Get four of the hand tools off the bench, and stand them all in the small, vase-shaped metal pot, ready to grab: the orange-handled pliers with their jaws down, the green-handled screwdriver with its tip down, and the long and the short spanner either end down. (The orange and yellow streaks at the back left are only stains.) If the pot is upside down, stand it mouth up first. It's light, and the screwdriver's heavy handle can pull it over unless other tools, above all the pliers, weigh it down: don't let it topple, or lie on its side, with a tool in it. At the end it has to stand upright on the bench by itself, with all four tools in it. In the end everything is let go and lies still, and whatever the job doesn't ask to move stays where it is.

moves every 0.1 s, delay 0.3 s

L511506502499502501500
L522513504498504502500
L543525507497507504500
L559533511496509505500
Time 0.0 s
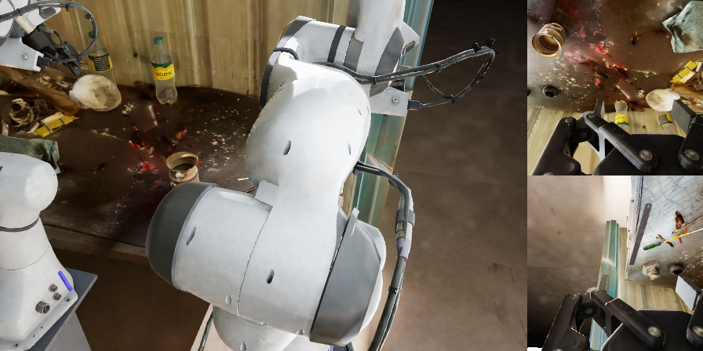C538 R549624462512588546403501523089e497579321 L376624506510588547403497525088e356579357

L571541513495511506493
L576544515494511506493
L578546516494512506491
L579546517493512505500
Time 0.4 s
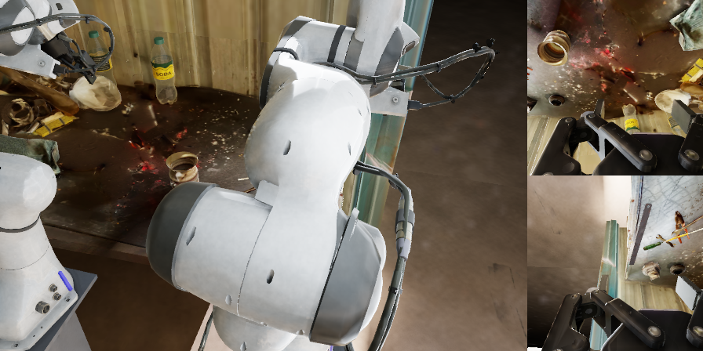C538 R549624462512588546403501523089e497579321 L389632507508589544406492534087e355574363

L579544518493512505495
L580542519492512505500
L581542520492512504495
L582543520492512504500
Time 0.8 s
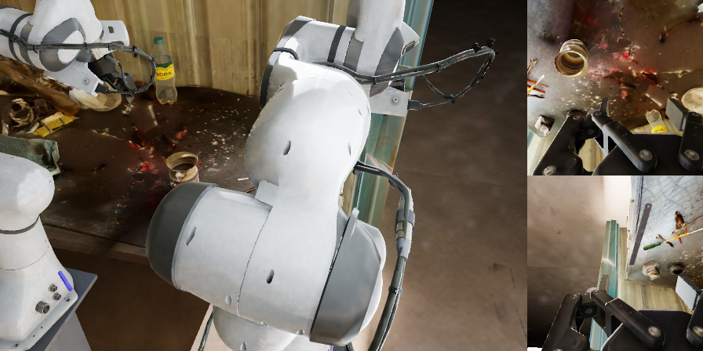C538 R549624462512588546403501523089e497579321 L410646511506592539412487546077e359563380

L582544520492512504494
L582544521493512505500
L582544522493512505495
L583544522493512505500
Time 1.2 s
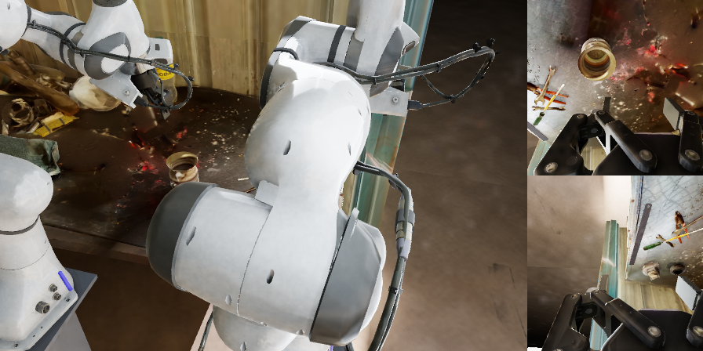C538 R549624462512588546403501523089e497579321 L432659514506595531420486559072e368555402

L583544522493513504495
L583544522493513504500
L583544522493513504494
L582544521493512505500
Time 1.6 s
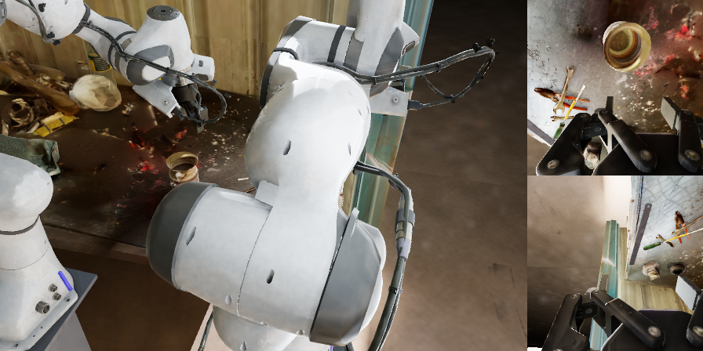C538 R549624462512588546403501523089e497579321 L454671518505597524430486570066e380555425

L581543521493512505494
L581543521493512505500
L581542521493512505495
L581541521493513505500
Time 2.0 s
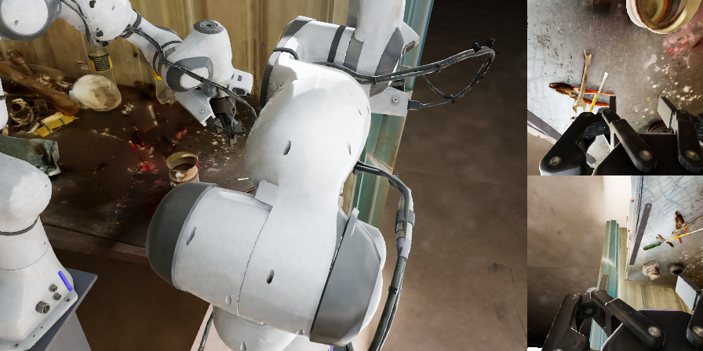C538 R549624462512588546403501523089e497579321 L477684522505598517441489580059e392563447

L582540522493514505495
L583539523493515505500
L582537524494515505495
L578534524494514504500
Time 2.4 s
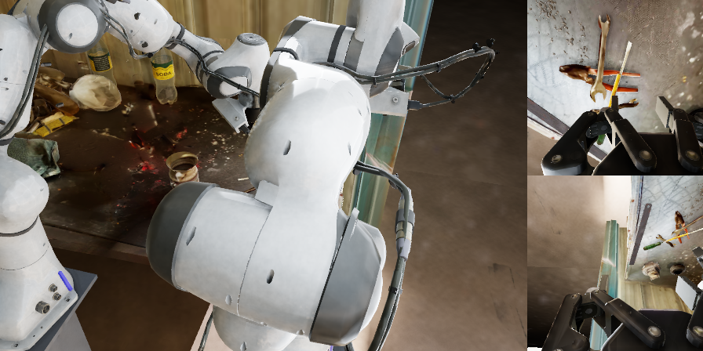C538 R549624462512588546403501523089e497579321 L499696526504600509452494587054e406579462

L560526521496510503500
L554515525498507501500
L545505527499506500500
L532502521499505501500
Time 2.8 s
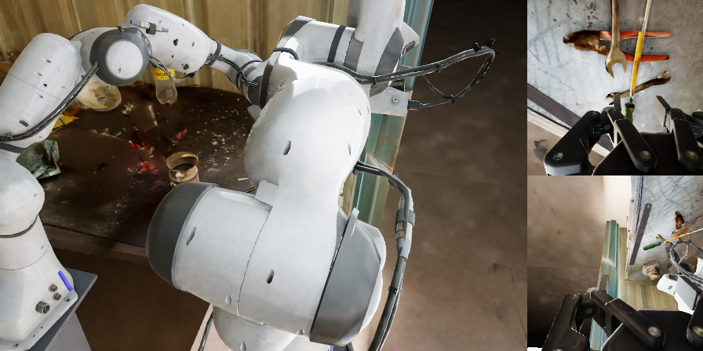C538 R549624462512588546403501523089e497579321 L519709527500600501465499594049e420601469

L523501516500503500500
L516495515e515543491
L507493511e508524495
L502494505
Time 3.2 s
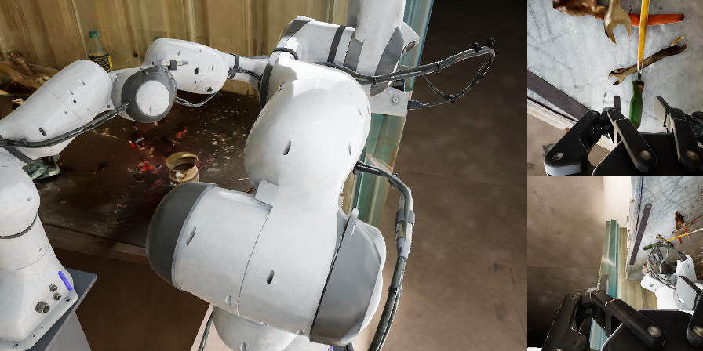C538 R549624462512588546403501523089e497579321 L529712531499600499470501595049e429620469

L501495500e502506498
L500496498
L501496498
L501497499
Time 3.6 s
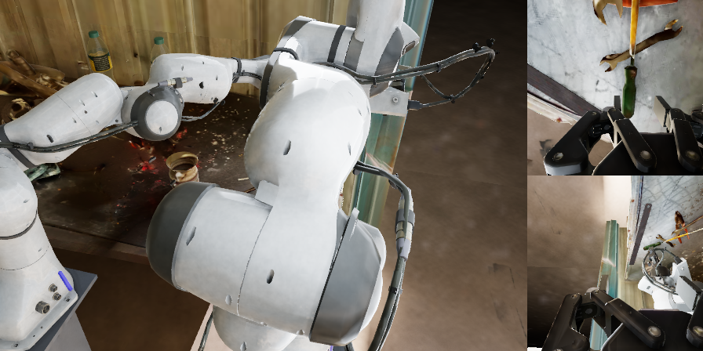C538 R549624462512588546403501523089e497579321 L531711535500600500470500595049e432628467

Le499497501
Le498496502
Le497494503
Le497494503
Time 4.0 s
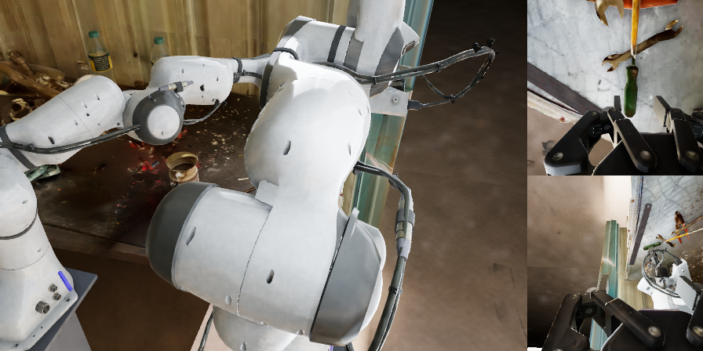C538 R549624462512588546403501523089e497579321 L531710534500600500470500596049e433630467

Le497493503
Le497493503
L500507499e498496502
L501512498e499499501
L502516497e500502501
L504516497e500503501
L506511498e499501501
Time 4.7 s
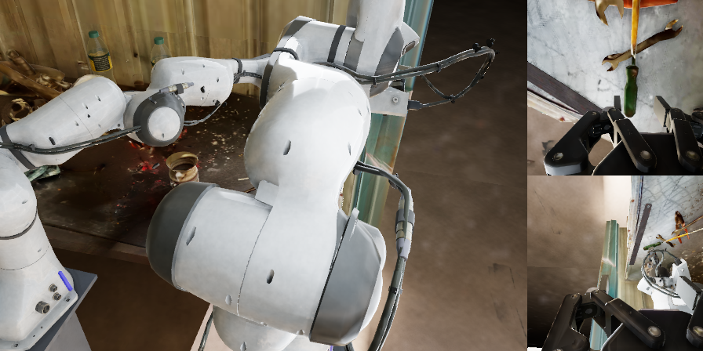C538 R549624462512588546403501523089e497579321 L531711534499600499470501595049e433631466

L506509500e498500502
L505508502e498498503
L504509502e497498504
L504508503e496496505
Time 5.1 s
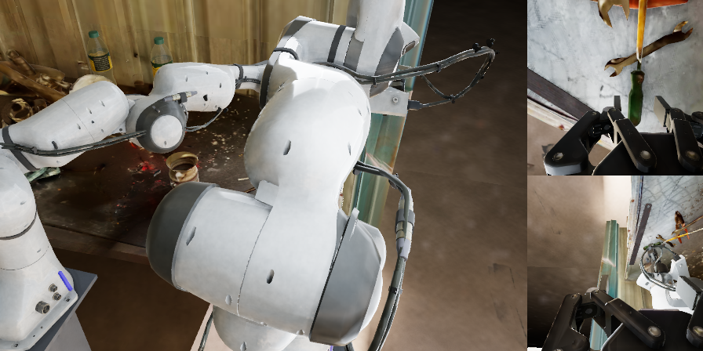C538 R549624462512588546403501523089e497579321 L531715532498600498470501595049e434634465

L504508503e496496505
L504508503e496496505
L504506502e496493506
L504504502e495490507
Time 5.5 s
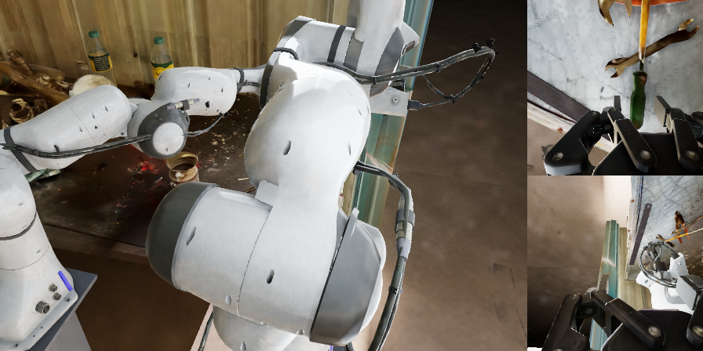C538 R549624462512588546403501523089e497579321 L531717532499600498470501595049e434636465

L503502503e495488508
L503501504e494487508
L502501504e494487508
L502501503e494487508
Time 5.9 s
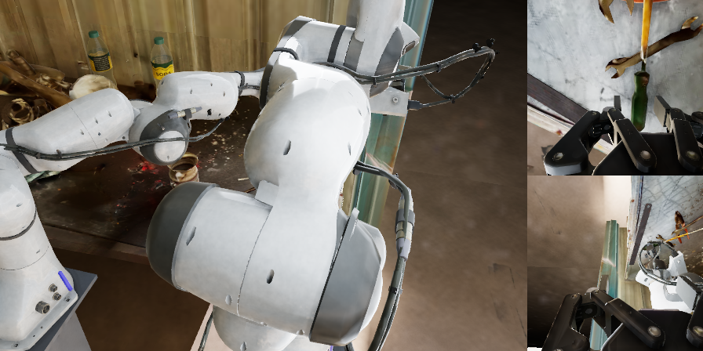C538 R549624462512588546403501523089e497579321 L531719532499600499471501596049e435638464

L502502502e494486508
L503501502e495486508
L502501503e494486508
L500501503e494486508
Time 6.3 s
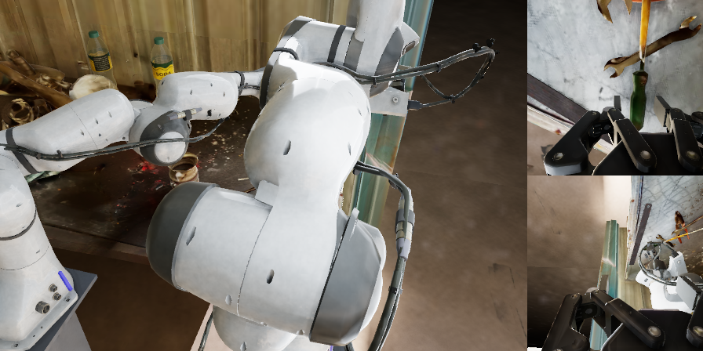C538 R549624462512588546403501523089e497579321 L532719532499600499471501596049e435638464

L500500502e494485508
L501500500e495485508
Le495485508
Le495485508
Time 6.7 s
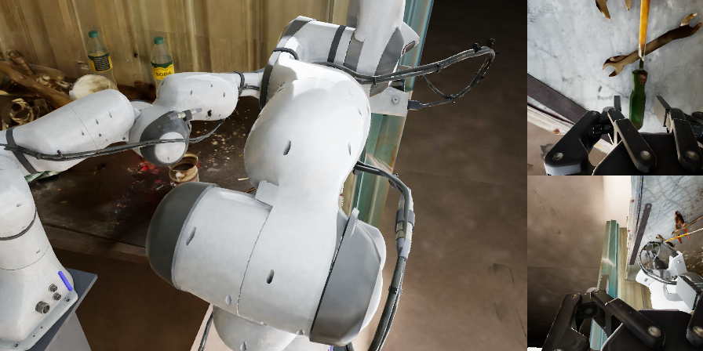C538 R549624462512588546403501523089e497579321 L532719533500600500471500596049e435638464

Le495485508
Le495485508
L499500501500499500460e498482503
L499500500500500500460e498482503
L500500499500500499460e499482503
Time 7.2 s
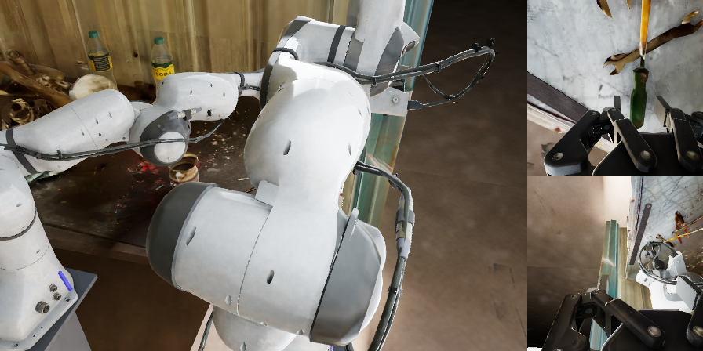C538 R549624462512588546403501523089e497579321 L532719533500600499471501596049e435638464

L501499496500500500464e499482502
L499497496499500500474
L497496497499500501479
L497496499499500501480
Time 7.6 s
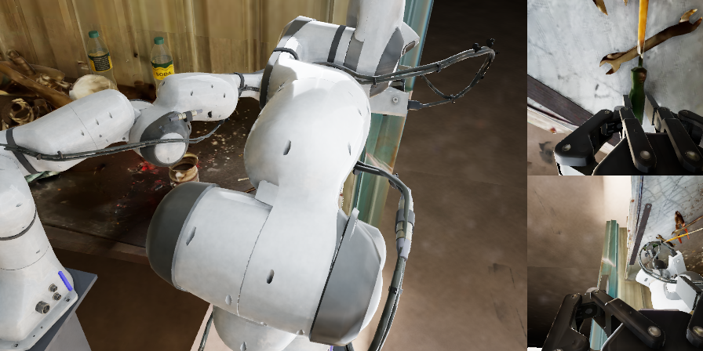C538 R549624462512588546403501523089e497579321 L533720534501600501470500595020e434638464

L498496500500500501480
L498496501e499493501
L498498500e499494501
L498499500
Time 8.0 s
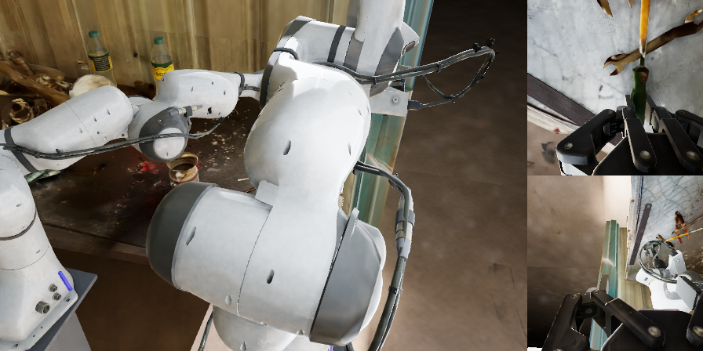C538 R549624462512588546403501523089e497579321 L532719533501600500471501596020e434635465

hold
L500496501
L500491501
L500477501e498480501
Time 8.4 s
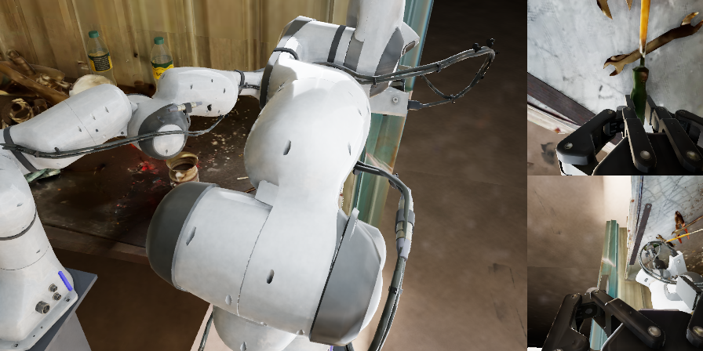C538 R549624462512588546403501523089e497579321 L532719533500600500471500596020e434634465

L500464500
L493451500499501499490
L486442499498502498490
L469440501496504496490
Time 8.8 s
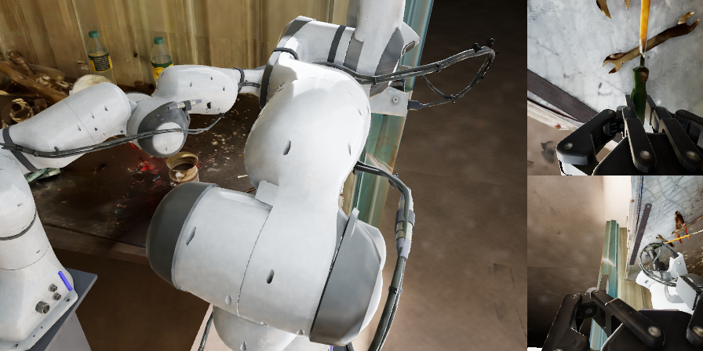C538 R549624462512588546403501523089e497579321 L533713534502600501471500596020e433628465

L470456501496505496490
L456460500495507494490
L444467499494510491490
L434464501493511488490
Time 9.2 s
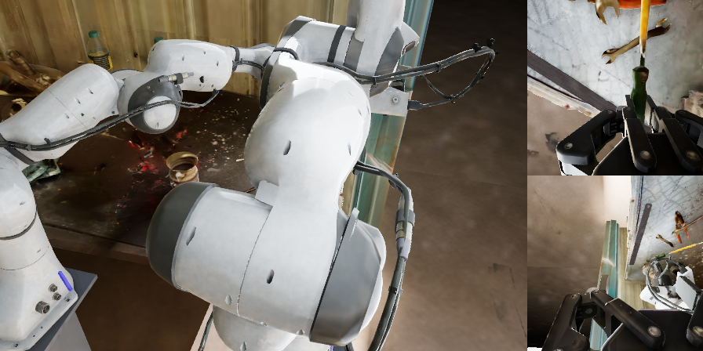C538 R549624462512588546403501523089e497579321 L530696537505600501472501596020e429614467

L420463501492512487490
L411469498492512487490
L409476496493512487490
L413477498495512486490
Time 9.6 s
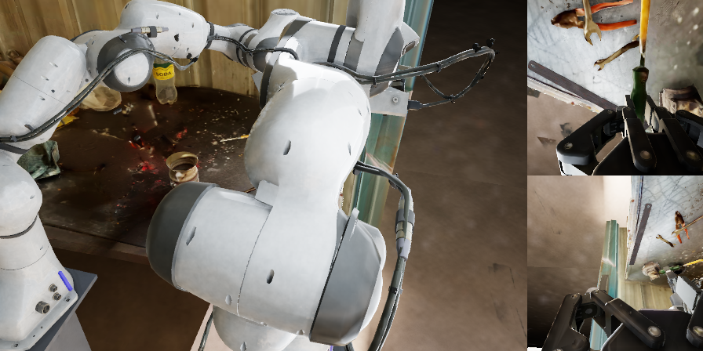C538 R549624462512588546403501523089e497579321 L516682541516599496482507598020e414593468

L418472504497511484490
L422466510498510482490
L424464514499509481490
L425464517500509481490
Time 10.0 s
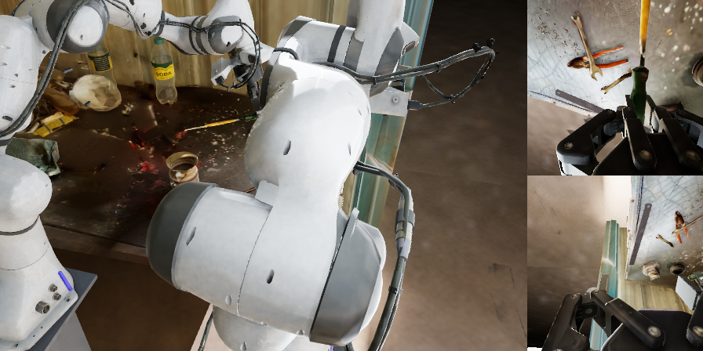C538 R549624462512588546403501523089e497579321 L489675541526596486496516599020e395576466

L425465517500509481490
L426465517499510480490
L428467519499510480490
L430469521500509479490
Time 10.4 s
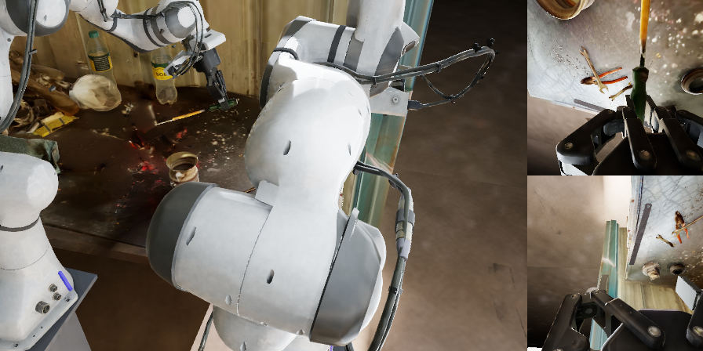C538 R549624462512588546403501523089e497579321 L464667544539590481508517598020e382566460

L442474521501507481490
L454478520502506483490
L476481517502504487490
L494483515502502491490
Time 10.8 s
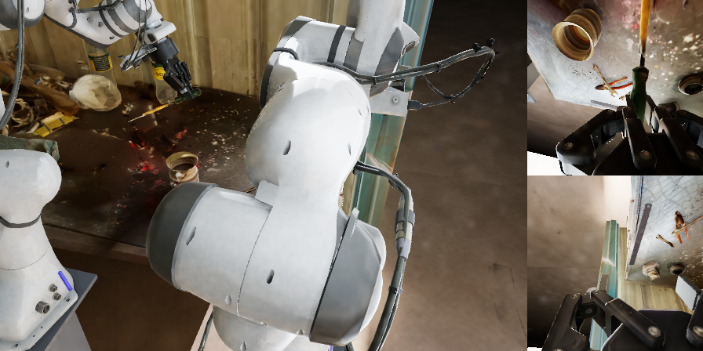C538 R549624462512588546403501523089e497579321 L438662546551582475521517596020e373563456

L505484514502501493490
L508484514502500493490
L507484514502500494490
L506484515502500494490
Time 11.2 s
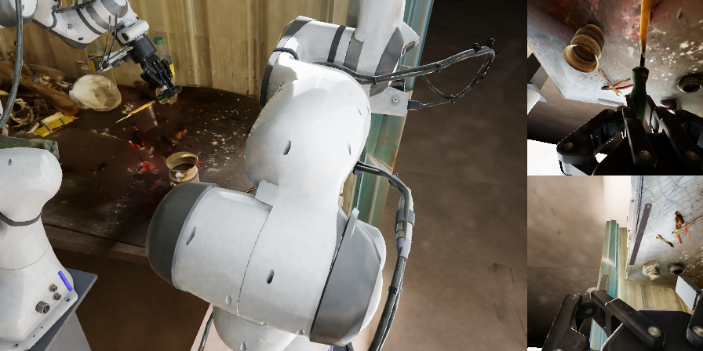C538 R549624462512588546403501523089e497579321 L432661547554580473524516596020e370563456

L504486514502500495490
L502490512501500497490
L501496508
L502500504
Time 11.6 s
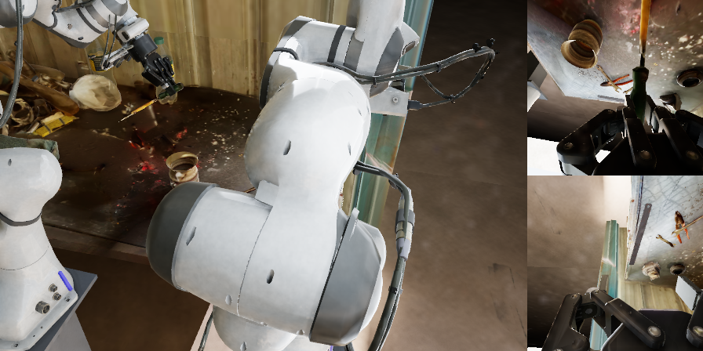C538 R549624462512588546403501523089e497579321 L434658549557578474525514596020e370563456

L502503502
L502505502
L501504501
L500503501
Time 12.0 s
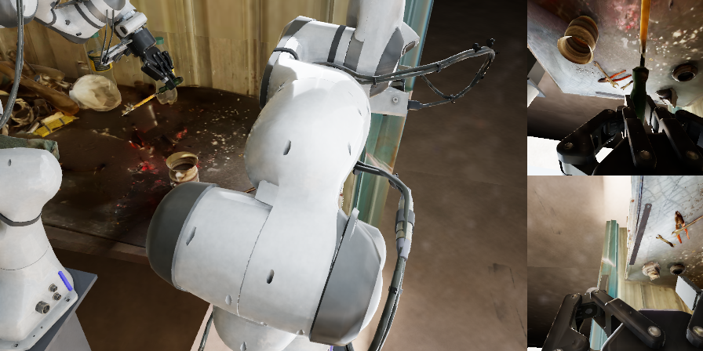C538 R549624462512588546403501523089e497579321 L434656550557578475525512596020e370563457

hold
hold
hold
hold
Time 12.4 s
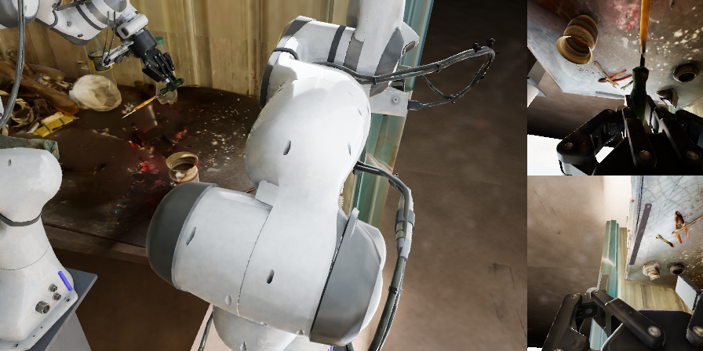C538 R549624462512588546403501523089e498579321 L434657550558577474525513596020e370564458

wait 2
R496509507498497499500
R492518515497495498500
R484534529494489496492
R479546541491485495492
R475556549489482494487
R475561554488481494494
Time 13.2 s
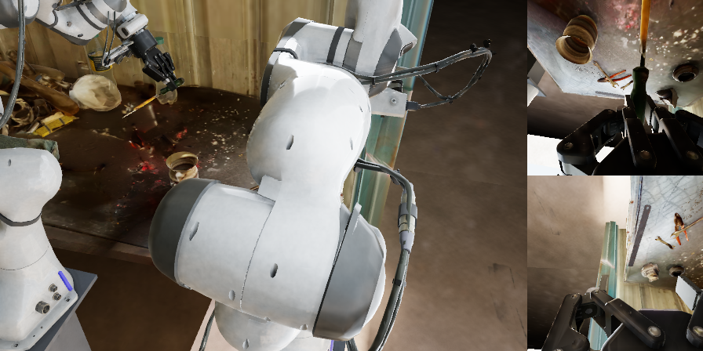C538 R546629466511589544402503518084e501574326 L434657551558577474525513596020e370564458

R476564556487480494489
R477563557487479494495
R478561559487478494490
R477559561488478494495
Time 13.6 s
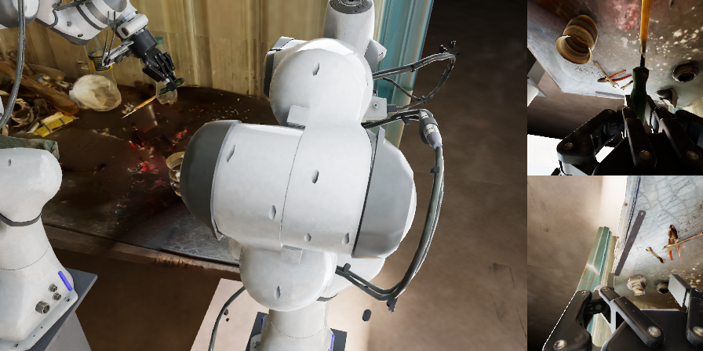C538 R538645477508592537400508502074e507564339 L434657551558577474525513596020e370564458

R477560562488478495489
R476560563489478496493
R476561564489478497489
R476561565489478497494
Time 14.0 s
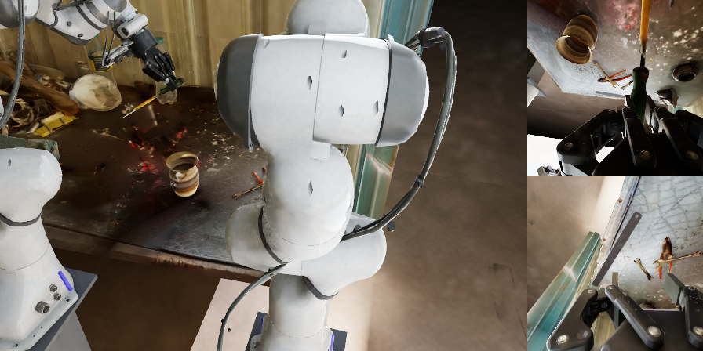C538 R530663491506596527403512480064e513555366 L434657551558577474525513596020e370564458

R475560566489478498490
R474560567490478498494
R473559568491478499490
R472559567490478500494
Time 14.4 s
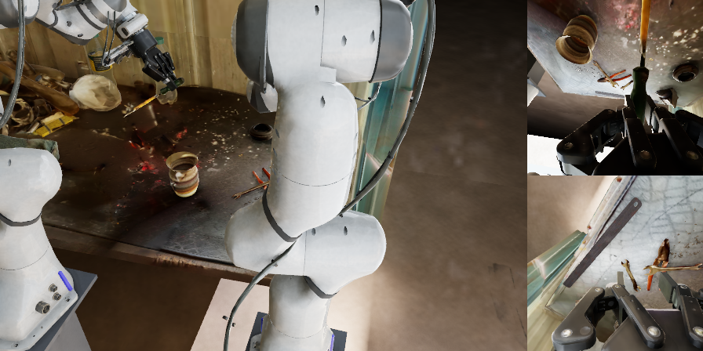C538 R521682507503599516411510456048e515556398 L434657551558578475525513596020e370564458

R471556567490478501490
R471554566490479501495
R475544558491482501493
R479535551492485501500
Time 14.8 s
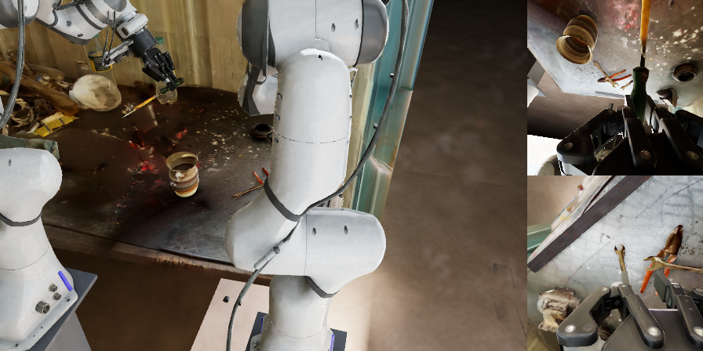C538 R512699524501600507422506438037e514566423 L434657550558578474525513596020e370564457

R488520535495490501500
R495508523497493500500
R499500512498496500500
R500495506499497499500
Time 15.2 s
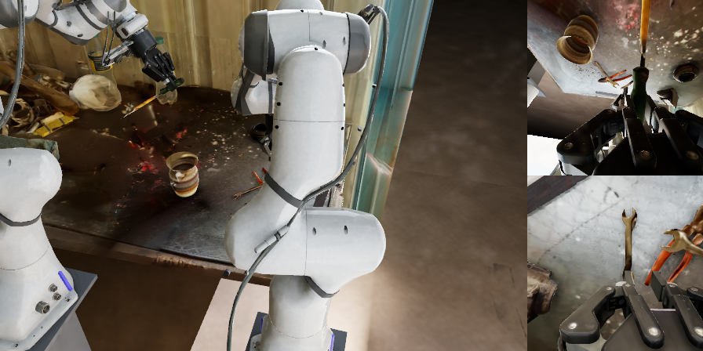C538 R505711536499600501431500428032e514577437 L434657550558578474525513596020e370564457

R500494503
R500495502
R500496501
R501497500
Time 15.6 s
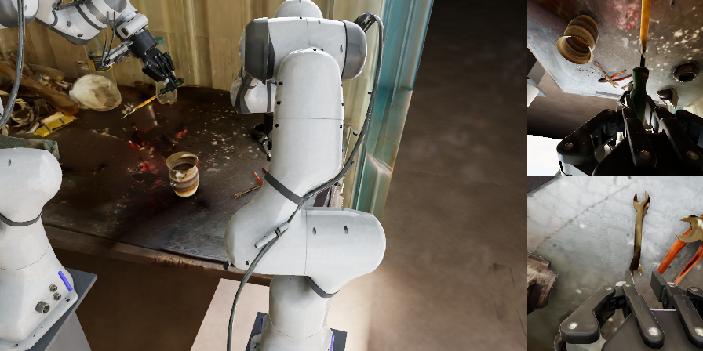C538 R505711538499600501432500427032e514580440 L434657550558578474525513596020e370564457

hold
hold
hold
hold
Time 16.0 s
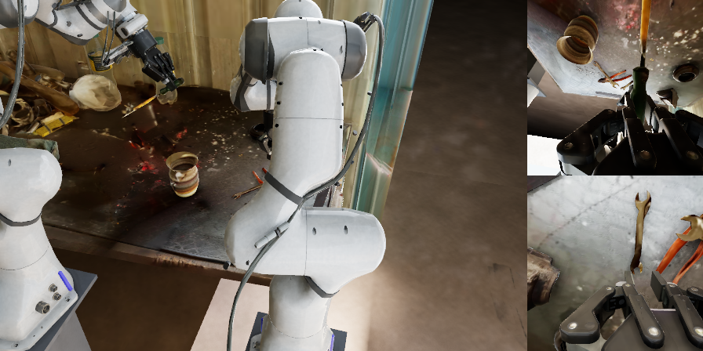C538 R505710539500600500433500426032e514580440 L434657550558578474525513596020e370564457

R500508499
R500515498
R500520498
R499522499
R499519501
R499516503
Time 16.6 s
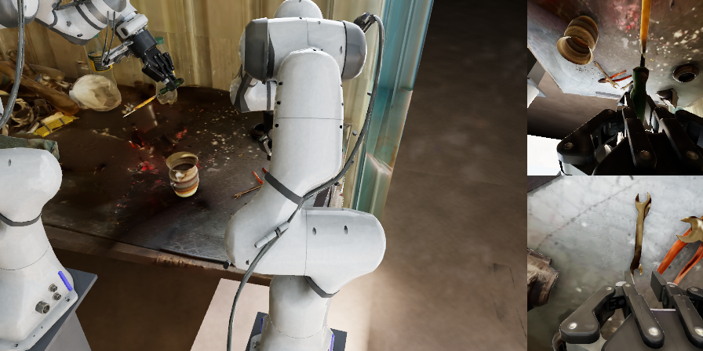C538 R505712538500600499433499426032e514581441 L434657550558578474525513596020e370564457

R499514505
R500513505
R500511506
R500511506
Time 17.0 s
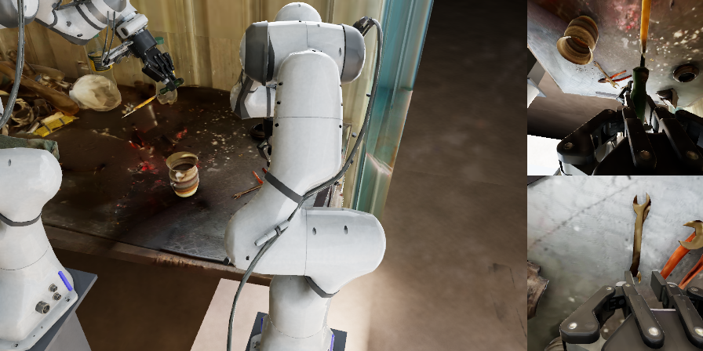C538 R505717537500600497434498425032e514582442 L434657550558578474525513596020e370564457

R500510506
R500508506
R500506506
R500505507
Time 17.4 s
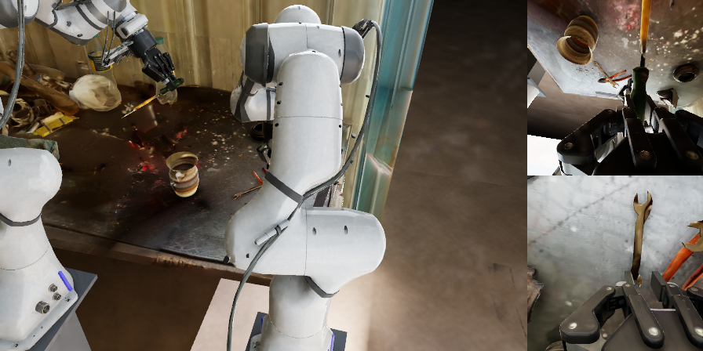C538 R505719537500600497434498425032e514583443 L434657550558578474525513596020e370564457

R500504507
R501504505
R501503503
R501501502
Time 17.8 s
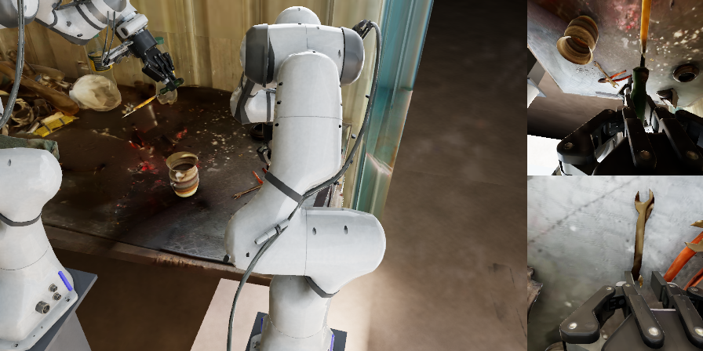C538 R505720537499600499434499425032e514584444 L434657550558578474525513596020e370564457

hold
hold
hold
R500500499499501500468
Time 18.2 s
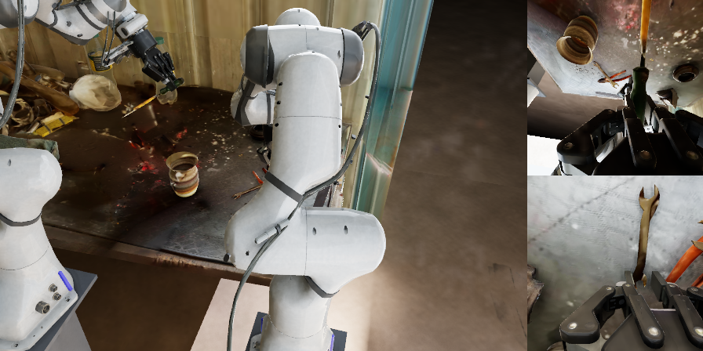C538 R505720538500600500434500425032e514585444 L434657550558578475525513596020e370564457

R500500499499501500468
R500500499499500500471
R500500499499500500479
R500500499499500500479
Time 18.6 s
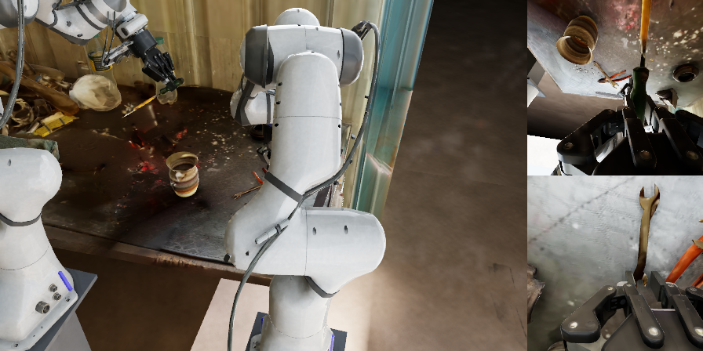C538 R505720538500600500433500426022e514585444 L434657550558578475525513596020e370564457

R500500499499500500479
hold
hold
hold
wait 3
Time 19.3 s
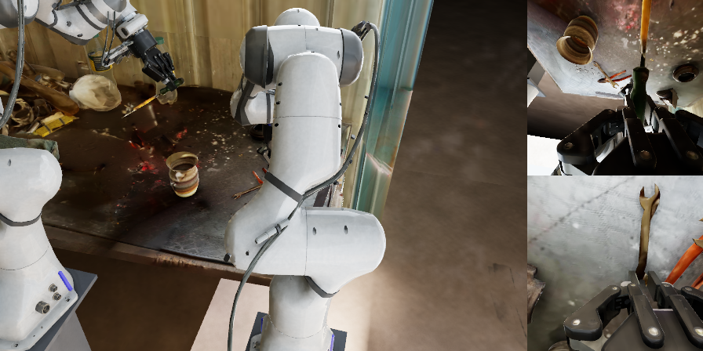C538 R505720539500600500433500426021e513585444 L434657550558578475525513596020e370564457

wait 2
R500498499
R500496499
R500491499
R500486499
R499472499
R499458499501499502490
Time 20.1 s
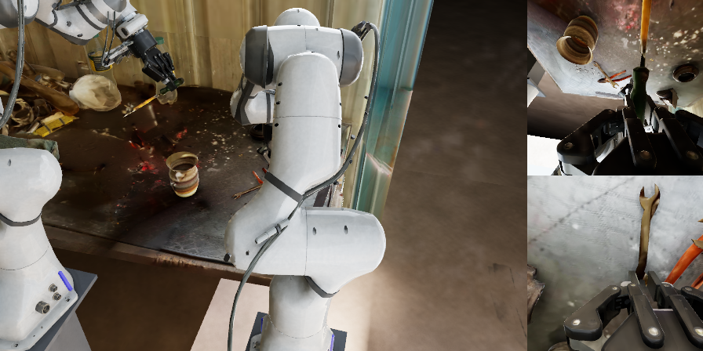C538 R505720538500600499433499426021e513584444 L434657550558578475525513596020e370564457

R491439496501496507490
R484426492502493512490
R471419485503488521490
R462419478505485527490
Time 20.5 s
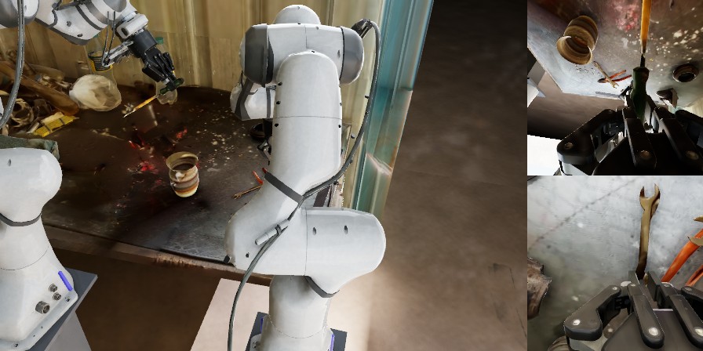C538 R504711540498600499434498425021e515580440 L434657550558578475525513596020e370564457

R452425470507483531490
R447431466509482531490
R440439463511481531490
R437445462513482530490
